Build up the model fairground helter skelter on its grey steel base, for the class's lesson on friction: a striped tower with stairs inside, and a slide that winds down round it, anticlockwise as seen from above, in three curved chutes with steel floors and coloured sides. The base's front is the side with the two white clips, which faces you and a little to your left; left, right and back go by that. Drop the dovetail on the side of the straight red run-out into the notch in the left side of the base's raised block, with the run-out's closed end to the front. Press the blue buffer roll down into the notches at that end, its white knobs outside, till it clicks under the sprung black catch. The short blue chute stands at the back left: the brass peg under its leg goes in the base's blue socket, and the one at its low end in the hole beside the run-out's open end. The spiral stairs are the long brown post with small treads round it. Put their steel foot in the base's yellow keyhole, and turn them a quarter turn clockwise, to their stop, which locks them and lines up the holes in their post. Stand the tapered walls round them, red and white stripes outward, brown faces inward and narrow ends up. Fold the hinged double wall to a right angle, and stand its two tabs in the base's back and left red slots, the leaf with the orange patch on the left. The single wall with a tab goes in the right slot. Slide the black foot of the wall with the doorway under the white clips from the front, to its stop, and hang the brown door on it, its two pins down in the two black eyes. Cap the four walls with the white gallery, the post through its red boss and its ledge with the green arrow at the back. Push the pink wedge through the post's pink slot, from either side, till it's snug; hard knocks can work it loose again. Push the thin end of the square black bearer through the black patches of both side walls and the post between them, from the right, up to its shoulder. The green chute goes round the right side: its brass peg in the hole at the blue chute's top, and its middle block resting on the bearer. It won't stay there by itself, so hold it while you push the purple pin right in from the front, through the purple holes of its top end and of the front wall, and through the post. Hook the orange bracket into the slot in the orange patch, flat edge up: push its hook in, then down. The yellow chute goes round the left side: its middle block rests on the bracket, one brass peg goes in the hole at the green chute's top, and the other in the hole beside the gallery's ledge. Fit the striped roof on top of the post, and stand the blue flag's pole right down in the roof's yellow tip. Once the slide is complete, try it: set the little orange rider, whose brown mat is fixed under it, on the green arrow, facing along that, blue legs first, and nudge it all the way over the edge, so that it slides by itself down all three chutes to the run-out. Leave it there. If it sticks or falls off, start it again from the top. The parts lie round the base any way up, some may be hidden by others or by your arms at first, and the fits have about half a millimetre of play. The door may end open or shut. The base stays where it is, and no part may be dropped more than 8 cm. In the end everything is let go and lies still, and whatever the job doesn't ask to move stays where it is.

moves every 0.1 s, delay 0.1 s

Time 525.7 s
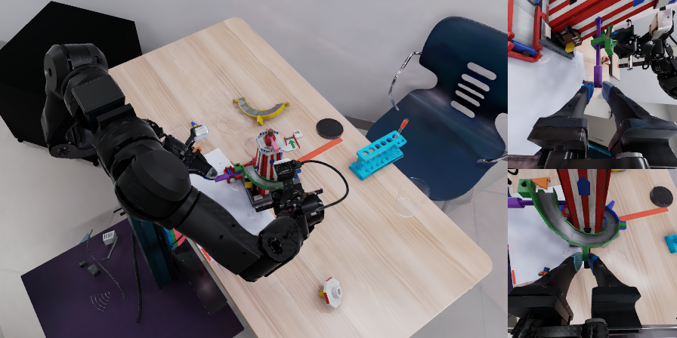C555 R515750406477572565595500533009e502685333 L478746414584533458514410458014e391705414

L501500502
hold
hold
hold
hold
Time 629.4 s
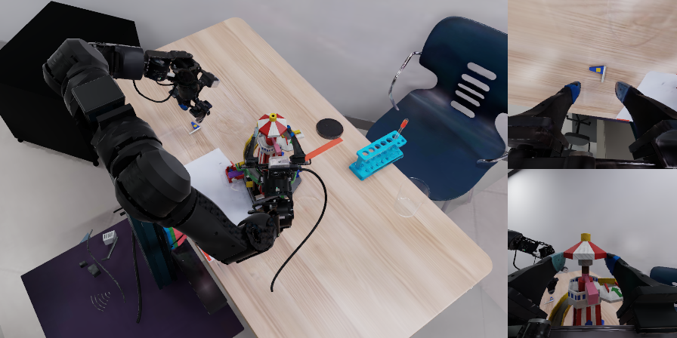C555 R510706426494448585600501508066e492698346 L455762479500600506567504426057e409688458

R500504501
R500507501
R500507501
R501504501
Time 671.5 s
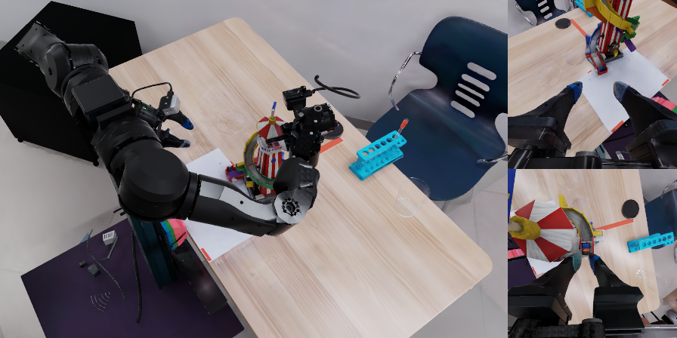C555 R523718423489588546596497529012e511674348 L461738441583555495494500400051e380672454

R502504496
R503504495
R503501499500501499490
R502502499
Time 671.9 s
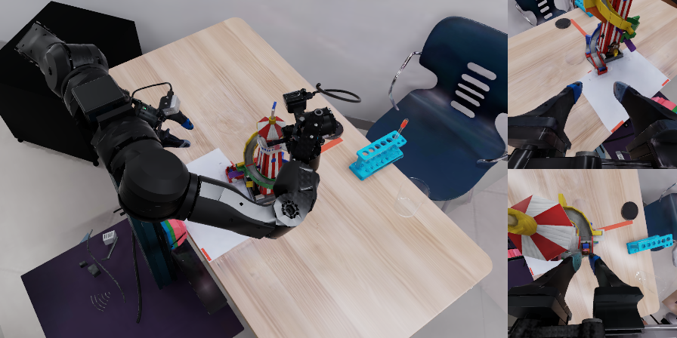C555 R524719423489587548595496530012e510674347 L461738441583555495494500400051e380672454

R501503499
R500503499
R499502499
R500502498
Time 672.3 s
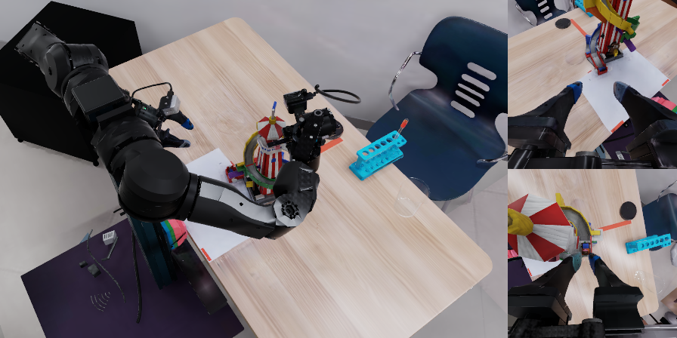C555 R524719423490587548595495530012e510675347 L461738441583555495494500400051e380672454

R500502498
R500502498
R500502498
R500500500
R500500500
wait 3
R500500499
R500500499500500500514
R499500500500500500510
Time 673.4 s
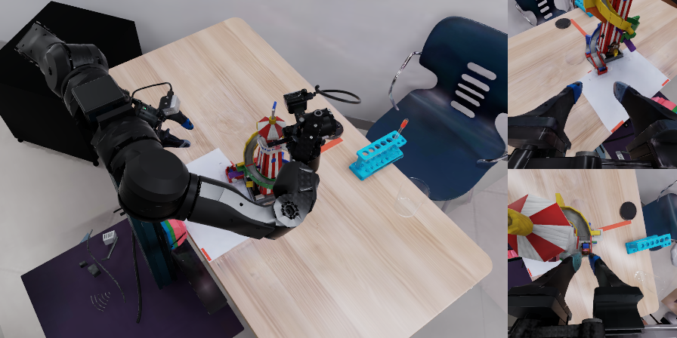C555 R524719423490587548595495529013e510675347 L461738441583555495494500400051e380672454

R499500500500500500507
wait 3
R500499499
R501499497
R502499495504499500500
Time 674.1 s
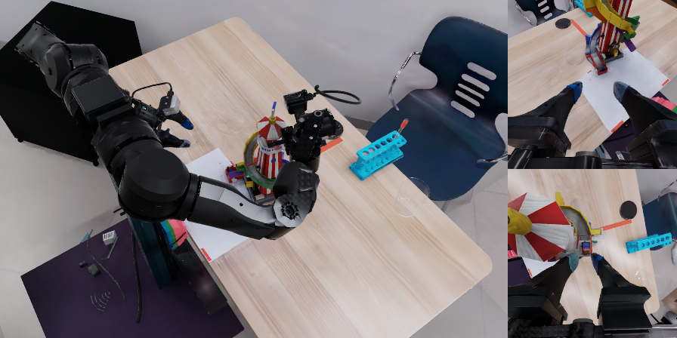C555 R524719422490587548596495529021e510675346 L461738441583555495494500400051e380672454

R502500494507499500500
R501500496511498501500
R499499499514497501500
R499499499514498502500e497499483
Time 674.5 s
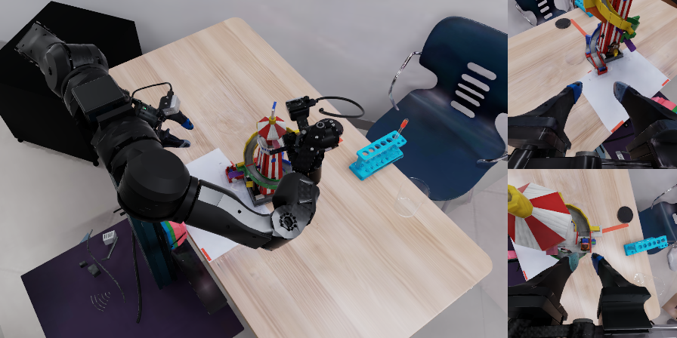C555 R525719421489581557595492530021e509676341 L461738441583555495494500400051e380672454

R499499498514498502500e498497484
R499500498513497501500
R499500499514497501500
R498502498513497501500
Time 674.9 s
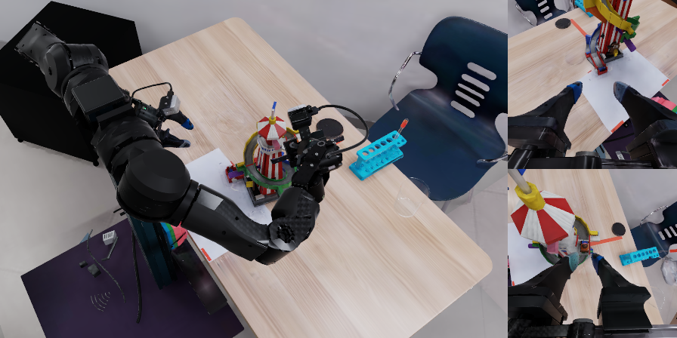C555 R525718421485567573594487531021e508676335 L461738441583555495494500400051e380672454

R501503496513498501500
R501502497513498502500
R501502496513498502500
R501502496512499502500
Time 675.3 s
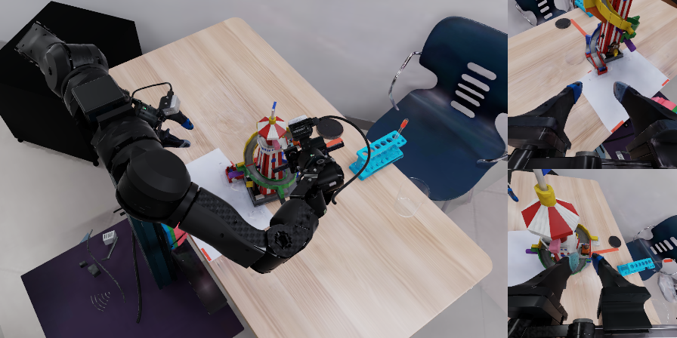C555 R525717421482551584593481532021e506677333 L461738441583555495494500400051e380672454

R501502497511499502500
R501502498509499501500
R502501499508499501500
R499500501505499501479
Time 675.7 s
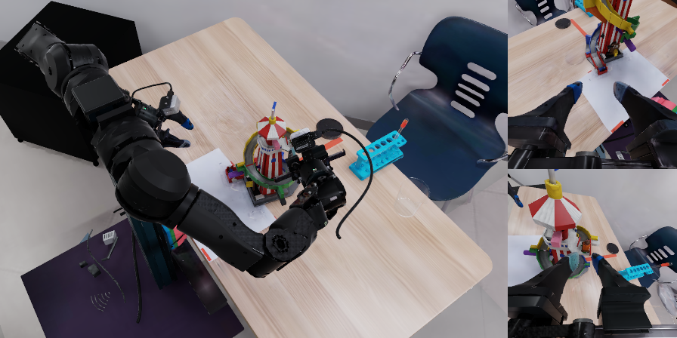C555 R525718419479539590593478531021e505679332 L461738441583555495494500400051e380672454

R500501501501500501479
R499500501500500500491
hold
hold
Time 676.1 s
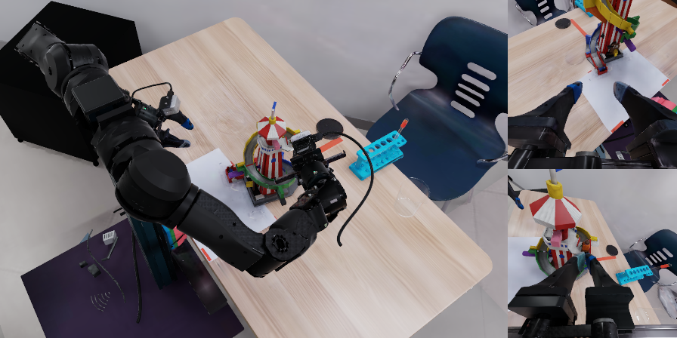C555 R525718419479536591593478530000e505680332 L461738441583555495494500400051e380672454

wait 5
R499500503
R498500506501500501500
R497500505
R497499505
R499500505
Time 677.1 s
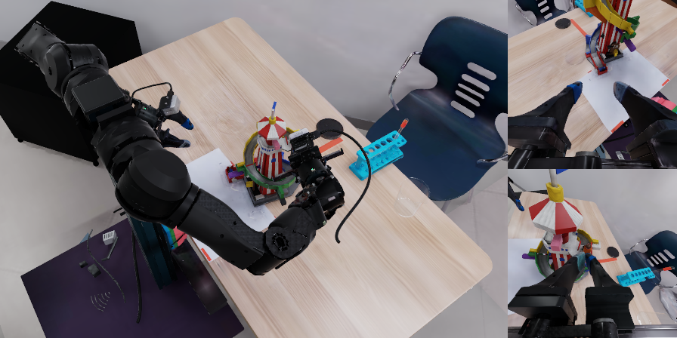C555 R524718421478536591593478531000e505680334 L461738441583555495494500400051e380672454

R498499505
R498498506
R499499506
R498498506
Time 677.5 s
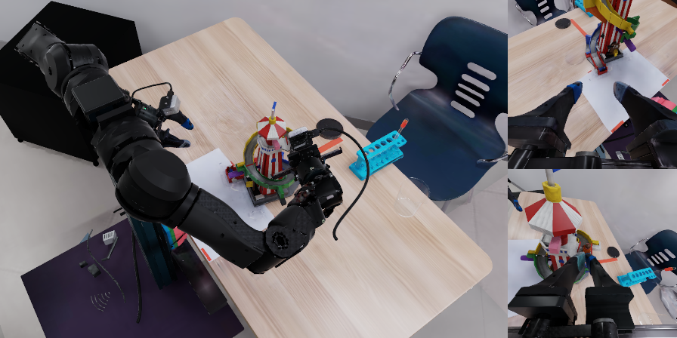C555 R524719423479536591593478530000e505681334 L461738441583555495494500400051e380672454

R499498506
R499498507
R499498506
R500497506
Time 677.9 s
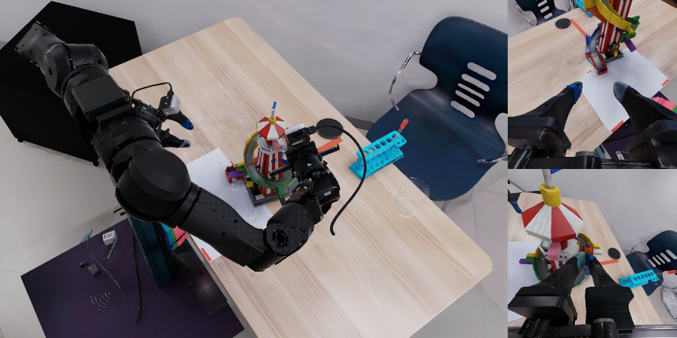C555 R522719425478536591593479531000e505682336 L461738441583555495494500400051e380672454

R500497507
R500496507
R500496506
R500497507
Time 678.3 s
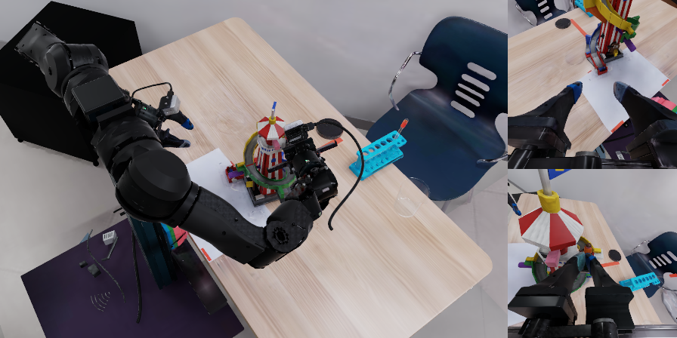C555 R521719427478536591593479531000e505682337 L461738441583555495494500400051e380672454

R500497506
R500498505
R501499505
R501499505
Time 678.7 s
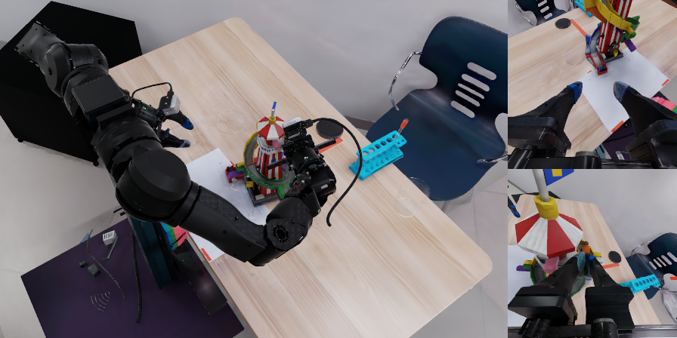C555 R521718429478535591593479531000e505682338 L461738441583555495494500400051e380672454

R500500504
R502499499
R503499495
R503499494
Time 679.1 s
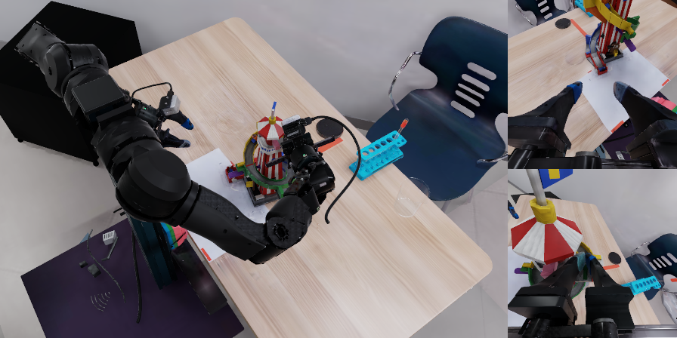C555 R520718431478535591593478531000e505683339 L461738441583555495494500400051e380672454

R505498493
R504496493
R504495493
R502496495
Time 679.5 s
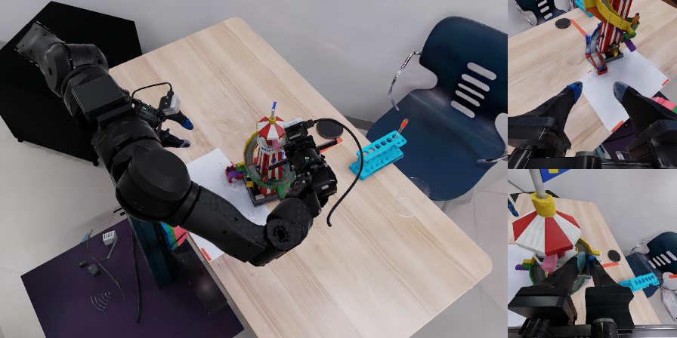C555 R522719428479536591593479530000e505682338 L461738441583555495494500400051e380672454

R501496498
R501496499
R501497499
R501497499
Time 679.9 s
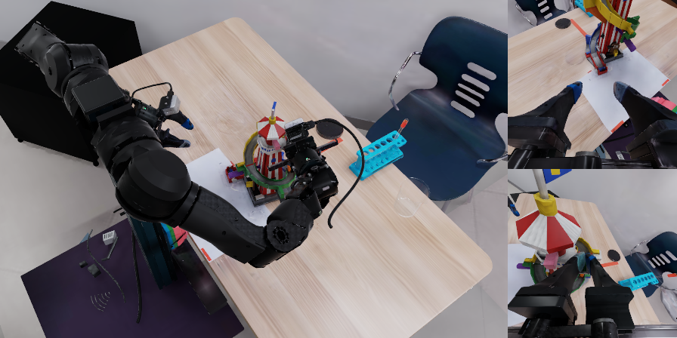C555 R522718428479536591593479530000e505682337 L461738441583555495494500400051e380672454

R501497499
R501498499
hold
hold
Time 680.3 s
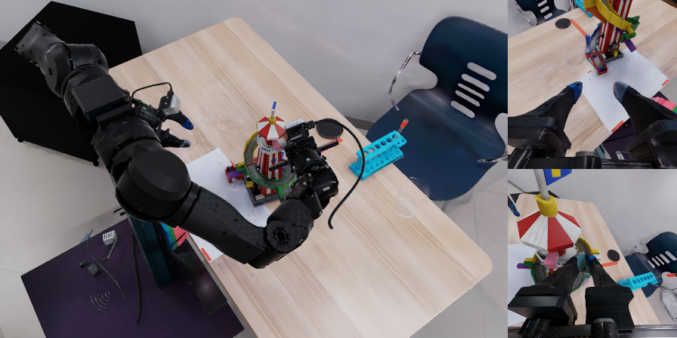C555 R522718427479536591593478530000e505682337 L461738441583555495494500400051e380672454

hold
hold
hold
R503498495
R505496489
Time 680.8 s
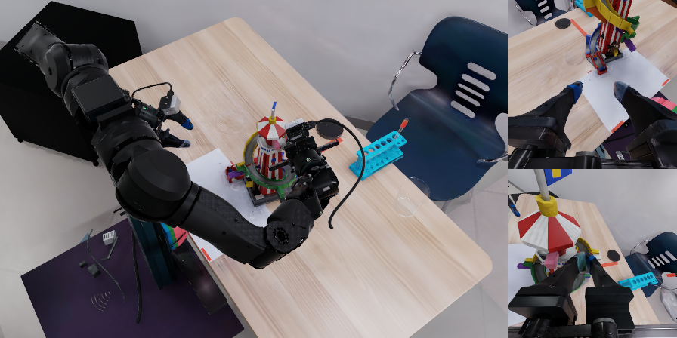C555 R522718427479536591593478530000e505682337 L461738441583555495494500400051e380672454

R509494481
R510492476
R510492475500500499540
R509493477500500499540
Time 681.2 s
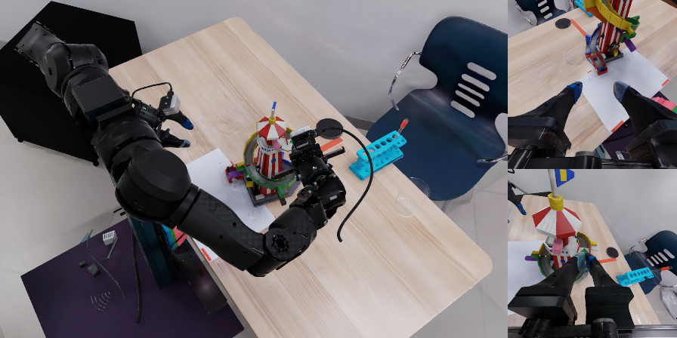C555 R525715419479535591593479530005e505679332 L461738441583555495494500400051e380672454

R507494481500500499537
R504498487499500500517
R503498490499500500505
R502498491
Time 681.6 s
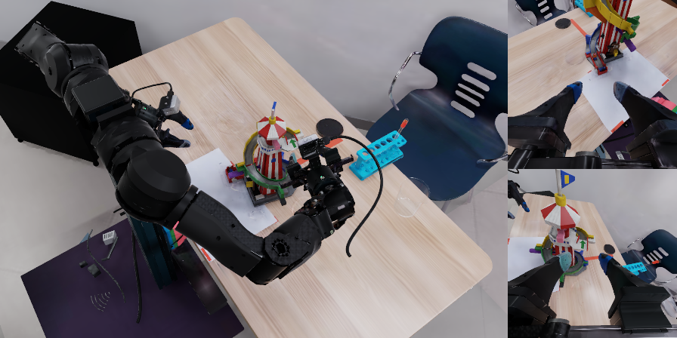C555 R528713413479535591593478530046e505675327 L461738441583555495494500400051e380672454

R503498491
R502499492
R502499493
R502500494
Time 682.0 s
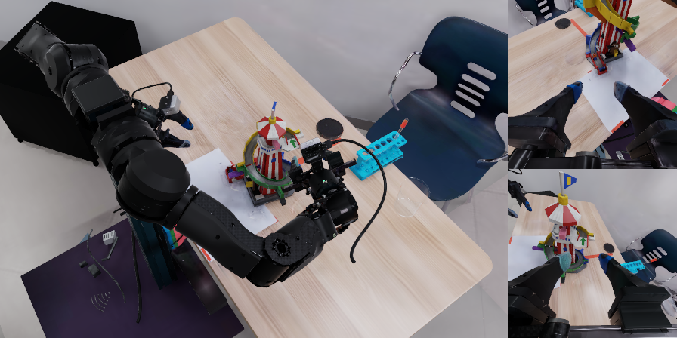C555 R529712409479535591593478530046e505672326 L461738441583555495494500400051e380672454

R503500494
R503500493
R503501495
R502502497
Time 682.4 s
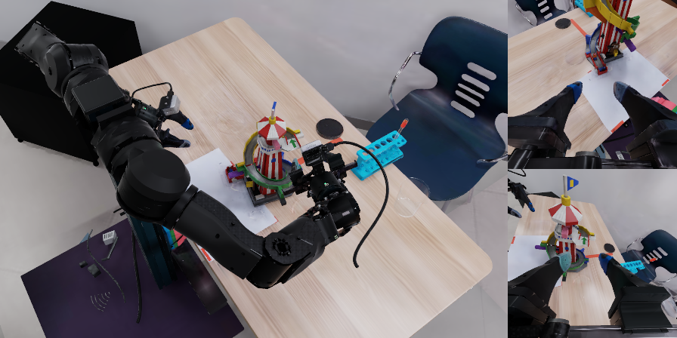C555 R529711408478535591593478530046e506671325 L461738441583555495494500400051e380672454

R501502499
R501502499
R501502499
R501502499
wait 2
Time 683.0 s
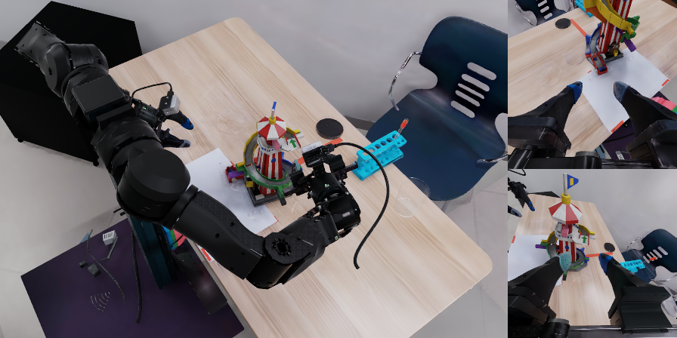C555 R529711407478535591593478530046e506670325 L461738441583555495494500400051e380672454

hold
hold
hold
hold
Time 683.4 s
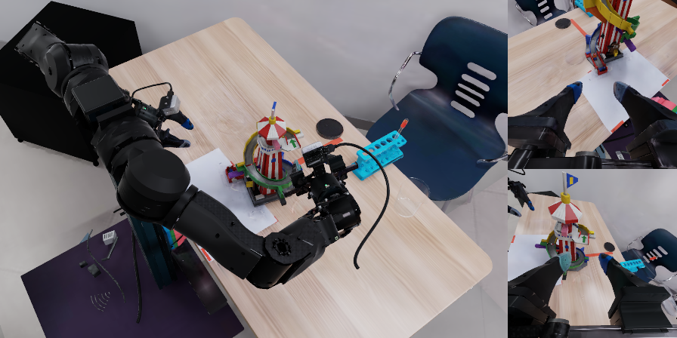C555 R529711407479535591593478530046e506670325 L461738441583555495494500400051e380672454

hold
hold
hold
hold
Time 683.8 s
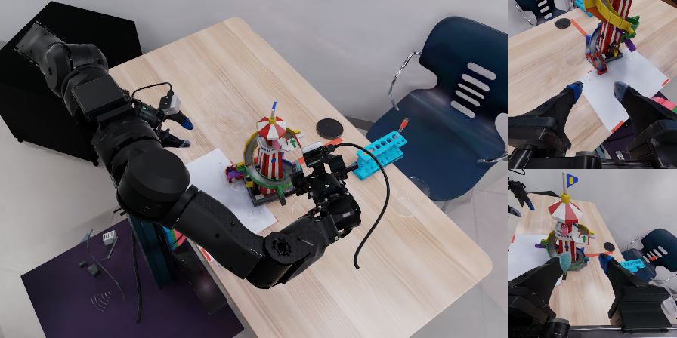C555 R529711407479535591593478530046e506670325 L461738441583555495494500400051e380672454

hold
hold
hold
hold
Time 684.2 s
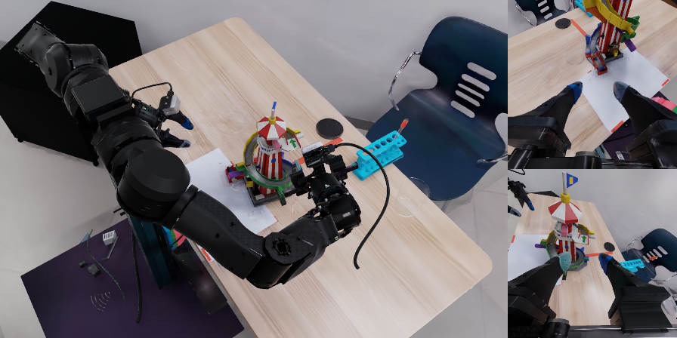C555 R529711407479535591593478530046e506670325 L461738441583555495494500400051e380672454

done
